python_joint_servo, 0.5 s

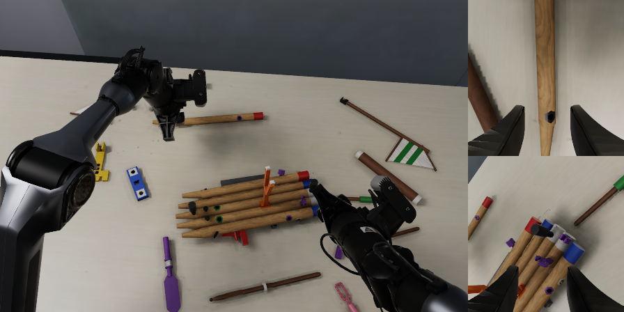R joints 38 77 -25 84 -14 -13, 293 -179 134, 74 12 -66, -43 -67 -61, 37. L joints -18 131 -114 -6 54 71, 534 157 71, 36 -11 -93, -92 -17 -34, 35. Camera -8 -31 734, 55 6 -83, 10 -99 0
right.servo_j([0.665, 1.337, -0.429, 1.459, -0.245, -0.228])
right.gripper.move(0.037)
left.servo_j([-0.317, 2.290, -1.990, -0.111, 0.948, 1.233])
left.gripper.move(0.035)

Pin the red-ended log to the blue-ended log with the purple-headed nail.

right.servo_j([1.177, 1.530, -0.211, 1.546, -0.758, -0.345])
left.servo_j([-0.315, 2.284, -1.975, -0.104, 0.929, 1.220])
left.gripper.move(0.034)
